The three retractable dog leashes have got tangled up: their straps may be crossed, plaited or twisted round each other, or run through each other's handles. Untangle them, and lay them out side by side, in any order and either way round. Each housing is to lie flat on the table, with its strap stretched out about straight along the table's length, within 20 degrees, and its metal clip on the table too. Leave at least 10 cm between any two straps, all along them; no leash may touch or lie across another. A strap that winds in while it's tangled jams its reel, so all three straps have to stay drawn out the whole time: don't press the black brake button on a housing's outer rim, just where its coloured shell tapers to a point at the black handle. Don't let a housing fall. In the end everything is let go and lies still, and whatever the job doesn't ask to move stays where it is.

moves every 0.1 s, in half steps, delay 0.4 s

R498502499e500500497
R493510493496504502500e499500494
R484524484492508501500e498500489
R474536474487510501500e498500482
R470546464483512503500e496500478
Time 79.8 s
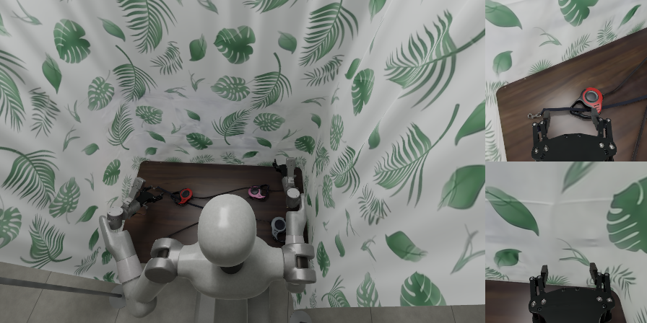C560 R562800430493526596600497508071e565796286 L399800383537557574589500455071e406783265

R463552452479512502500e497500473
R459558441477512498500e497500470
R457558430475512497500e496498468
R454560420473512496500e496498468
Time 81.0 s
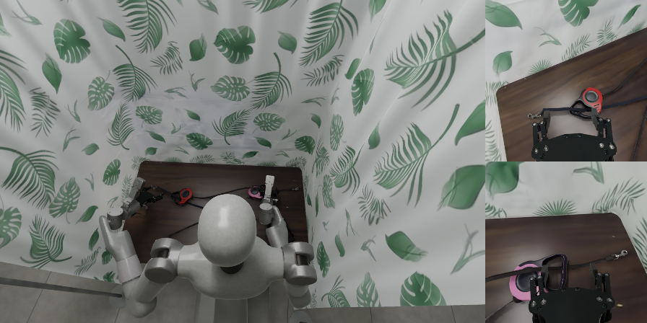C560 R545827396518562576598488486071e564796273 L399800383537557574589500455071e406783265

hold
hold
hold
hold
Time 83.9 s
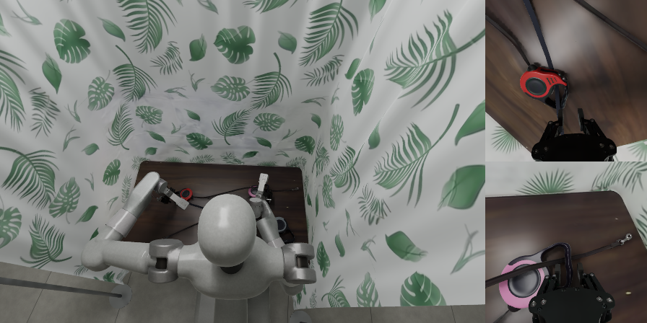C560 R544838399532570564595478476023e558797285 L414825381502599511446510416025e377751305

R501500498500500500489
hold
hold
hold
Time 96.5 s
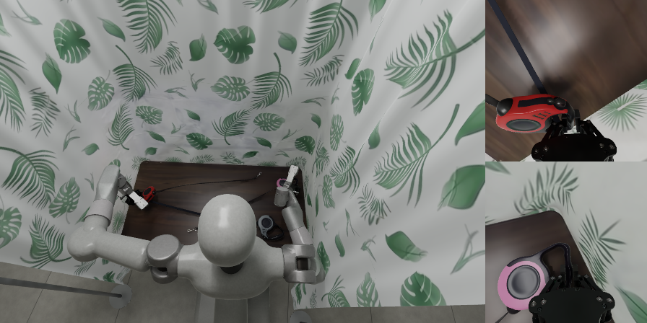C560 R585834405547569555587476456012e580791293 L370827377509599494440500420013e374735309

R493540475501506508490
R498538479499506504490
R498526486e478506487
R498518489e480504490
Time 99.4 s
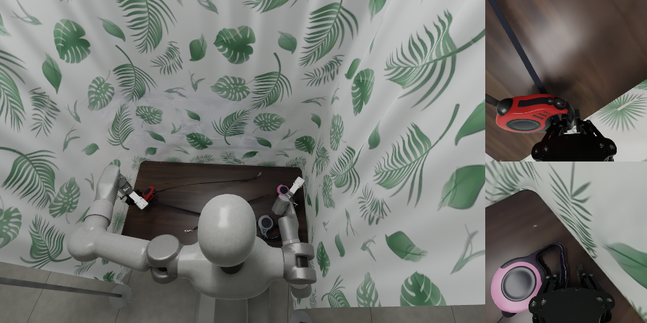C560 R586841393549572549578488439027e568796282 L370827377509599494440500420013e374735309

R464462447502500504506e446502449
R460474429503504507506
R462488402501504506505
R456494385503502507500
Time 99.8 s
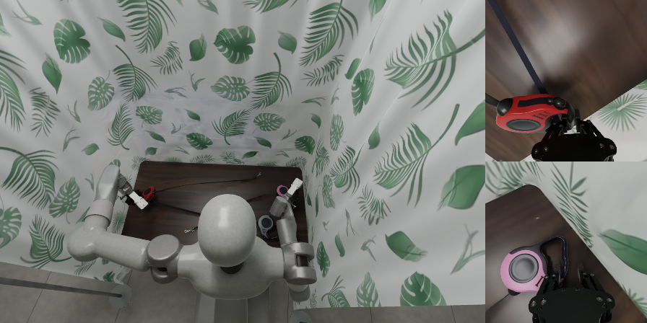C560 R581836388549573548579487440030e565796277 L370827377509599494440500420013e374735309

R459500372501502508500
R460502373501502508500e488434369
R462502377500502507500e491422375
R458504377499504509500
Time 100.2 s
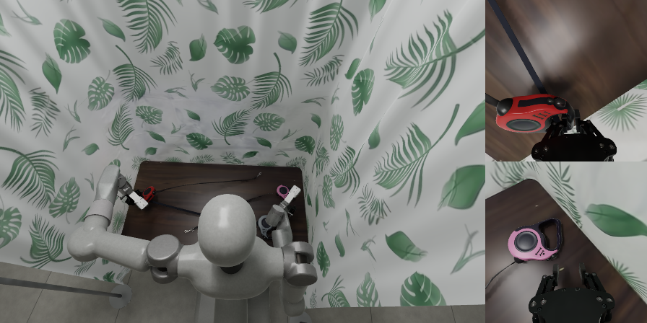C560 R574830373547573549578492438035e558793263 L370827377509599494440500420013e374735309

R470502405
R478504430498500503500
R490500466
R495498489
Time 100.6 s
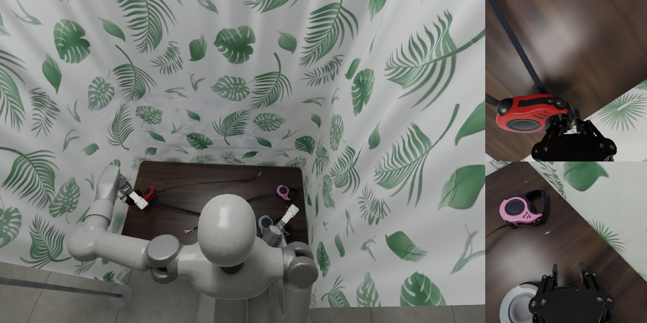C560 R566829349545574550577498436036e558782240 L370827377509599494440500420013e374735309

R500494500
R499494504e495496497
R500496500e486494492
R500496500e486494492
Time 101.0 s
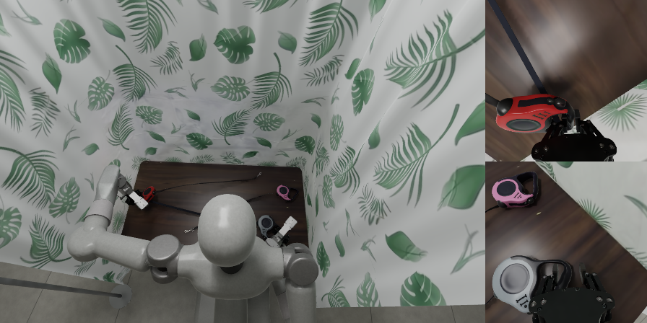C560 R563830338544575549576498435036e562773230 L370827377509599494440500420013e374735309

hold
hold
hold
R495506497498510503500
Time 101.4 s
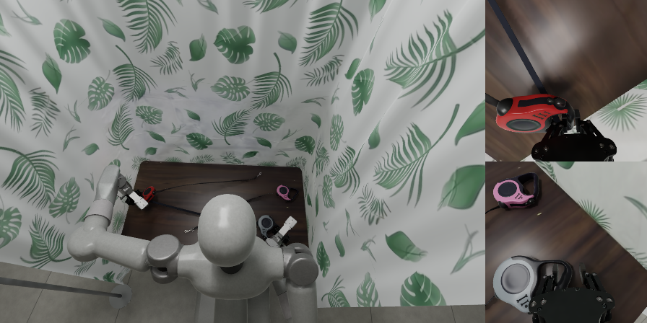C560 R562829338544575550576498435036e563773231 L370827377509599494440500420013e374735309

R489514495497520505500
R480524493496530509500
R479528492493536513500e401522522
R479528495493532513500e409518524
R483528496496528509500
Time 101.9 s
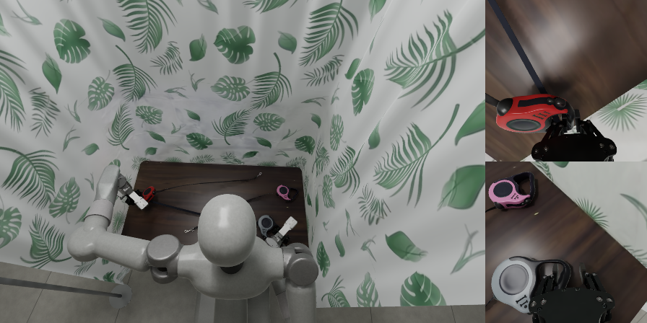C560 R562830337546576547573498432036e559774231 L370827377509599494440500420013e374735309

R493532500498518506500
R498536503498508503500
R502536504
R504534505e520512510
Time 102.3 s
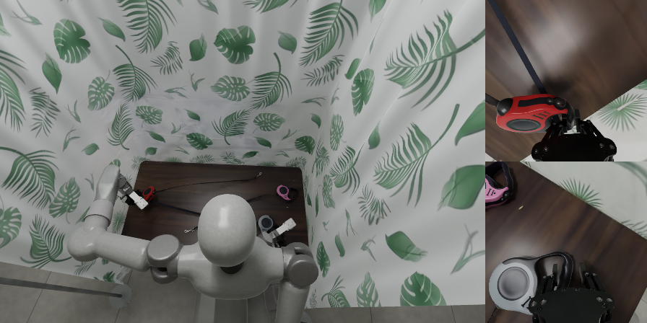C560 R559835335549581533556500417036e545778235 L370827377509599494440500420013e374735309

R503520502500500500464e521508505
R503506502501498498464
R500502500501500498476
R498502499500500500477
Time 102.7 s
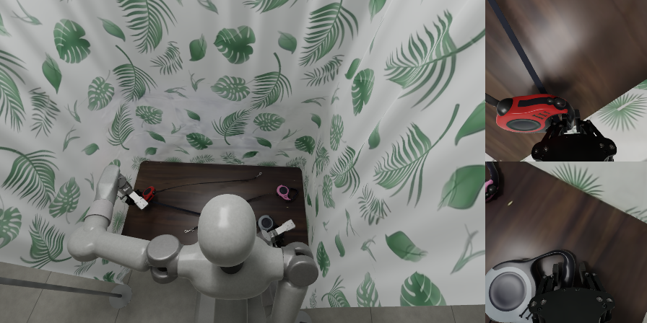C560 R558842336549582529551500414036e541780238 L370827377509599494440500420013e374735309

R498502499500500500477
R498502499500500500477
hold
hold
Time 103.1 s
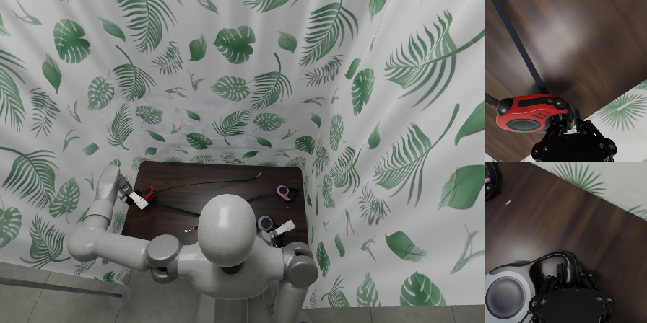C560 R559843336549582529551500414024e544781239 L370827377509599494440500420013e374735309

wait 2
R508502499
R518500498
R527500497
R530498497
R530496497
R528496498e524500497
R528496498e526502499
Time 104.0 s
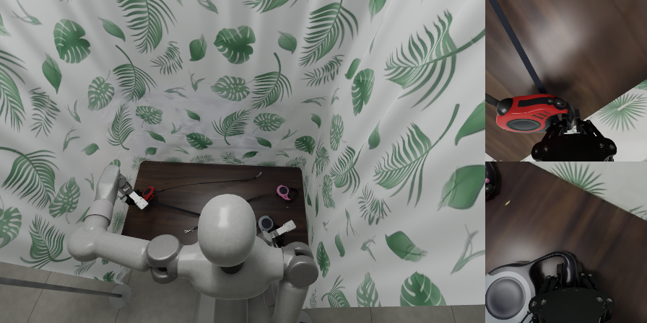C560 R560844336549582530551501414024e545780238 L370827377509599494440500420013e374735309

R530496499
R520496500
R509496501
R503496502
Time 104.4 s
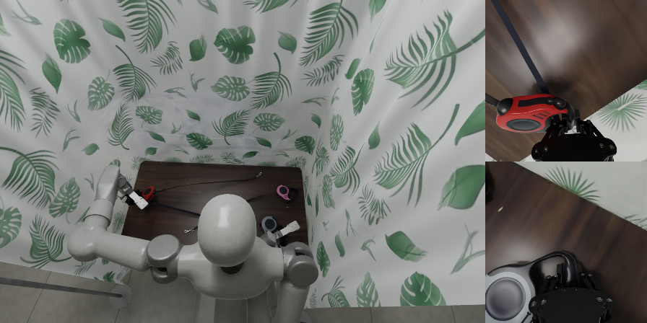C560 R565844335549582529551501414024e547780238 L370827377509599494440500420013e374735309

R503496502
R503496502
R503496502
R503496502
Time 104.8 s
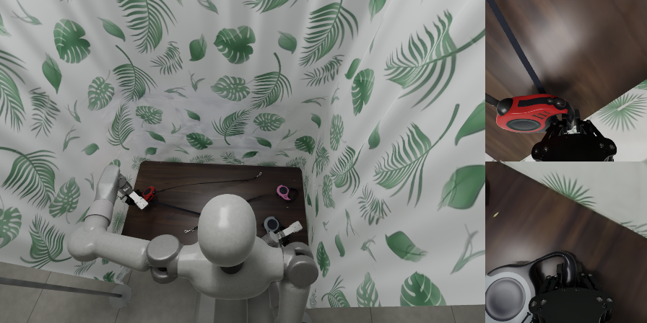C560 R567844335549582529551500414024e549780237 L370827377509599494440500420013e374735309

R503496502
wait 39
R513500499 L499512502500502500490
R526500499 L499524502
R534500497498502499490 L500530500498502499490
R531500495 L503530500
R531498498 L502530501497502498490
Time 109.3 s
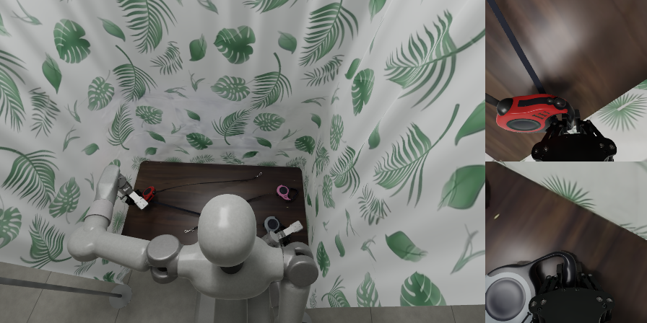C560 R568844335549582529551500414024e550780237 L369827377509599494440500420013e374735309

R531500498500502500490 L500530500
R534500497 L500520500
R534500497501502498490 L500508497
R538498495 L495502497
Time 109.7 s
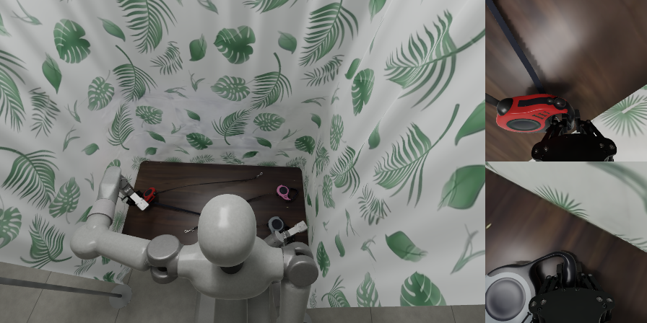C560 R575843335549582528550500413024e552780237 L369833378510599493439500421013e375737312

R543498491498504496490 L491500496
R532496493498504496490 L489500495
R506500499
hold
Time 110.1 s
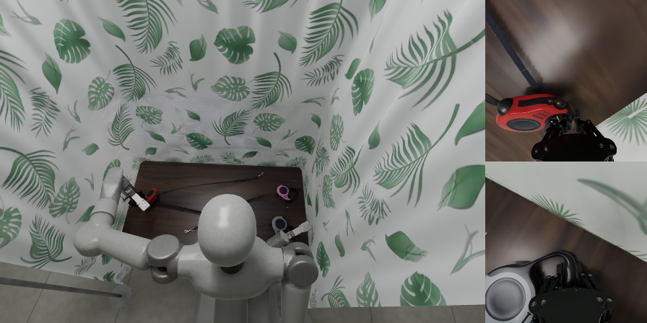C560 R579844335548583529550501413024e553780237 L371836378511599493438501421013e376739313

hold
hold
hold
hold
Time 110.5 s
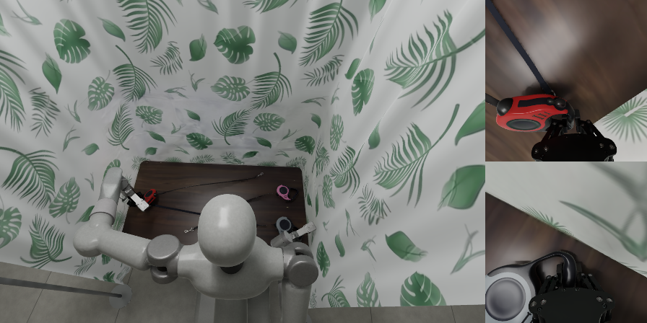C560 R584843334550582527548500412024e554780237 L369836377509599492439500421013e376738313

hold
hold
hold
R500500500500500500517 L498498523507502507490
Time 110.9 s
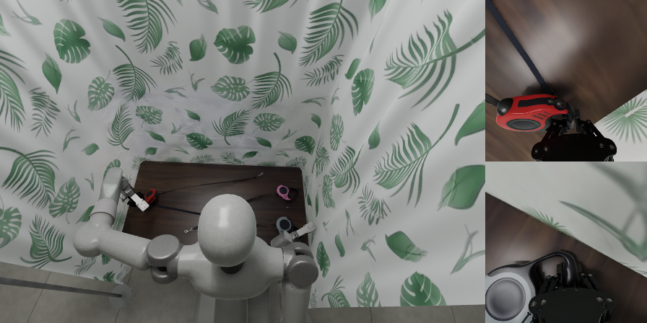C560 R584843334550582527548500412024e554780237 L369836377510599492439500421013e376738313

R500500500500500500517 L496496547513506517490
R500500500500500500515 L501496567518508520490
R500500500500500500505 L503496576519508521490
R494478498502500497500 L503502576519510521490
R488458496503498495500 L503508576519510521490
R482450502503498495500 L504512574519510521490
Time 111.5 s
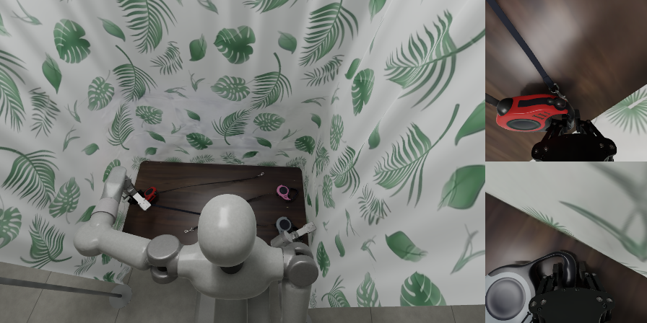C560 R584843334550582527548500412037e554779236 L368836383501600498437499422013e376739314

R483448507505496493500 L502514573518510520490
R483456537508492489500 L500516569515508520490
R486466561510488485500 L500516566515508520490
R486472581512484484500 L500516549512506514490
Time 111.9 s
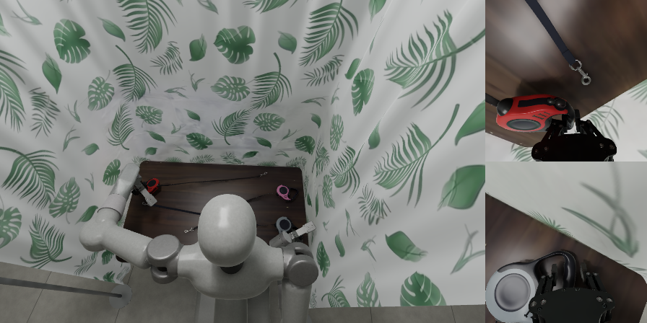C560 R583838334553580529548500413040e554779236 L367837398485598512432499427013e379741319

R488476585513484482500e492536549 L495520528507502507490
R490480572510488485500e484528540 L488524516505500506490
R489488553506492492500 L490526515504500505490
R495494531503494495500 L494516505
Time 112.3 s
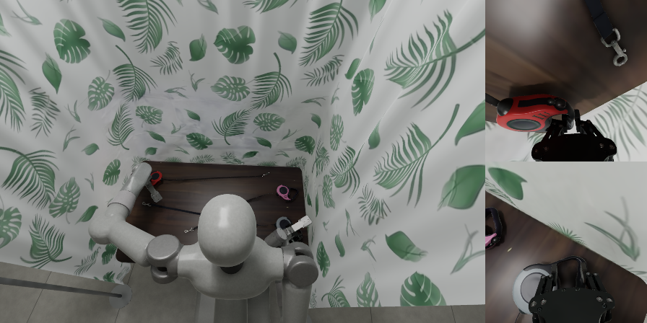C560 R580829345558571539555500417040e554782240 L367841413471592526428497431013e384745325

R496498512 L497504500e502512497
L498504496e499510494
L500504497
L500504497
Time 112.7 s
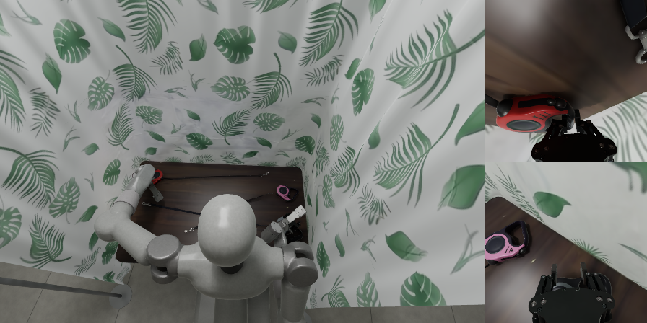C560 R579825356561564547561501420040e554786246 L366844416469591529428497431013e386748328

L500504497
hold
hold
hold
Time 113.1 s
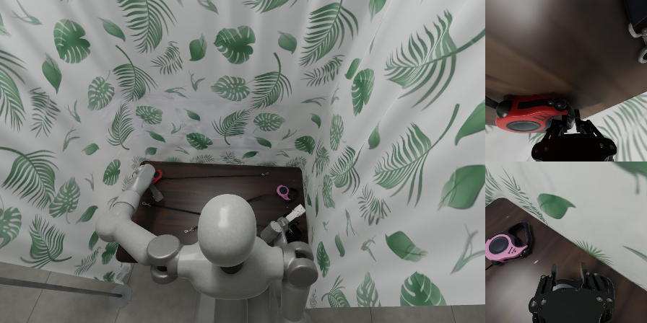C560 R579825356561564547561500421040e554787246 L365845416468590529428497431013e386749328

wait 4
L500502497500500500518
L500502497500500500518
L500500500500500500514
hold
L500498503
hold
hold
L506474495
